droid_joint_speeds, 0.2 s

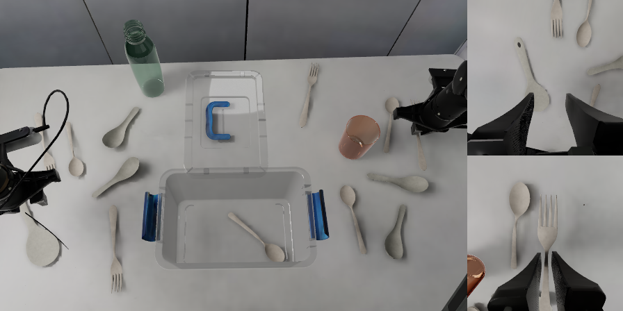R joints -16 126 -94 2 56 -9, 437 -426 47, 10 -1 -99, -13 -99 0, 14. L joints 16 95 -58 -1 57 -4, 282 389 111, 3 4 -100, 37 -93 -2, 42. Camera 45 10 834, 40 -2 -92, -5 -100 0

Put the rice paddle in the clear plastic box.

[0.18, -0.44, 0.43, 0.03, -0.03, -0.07, 1.00, 0.39, 0.37, -0.25, -0.04, 0.01, -0.01, 0.56]
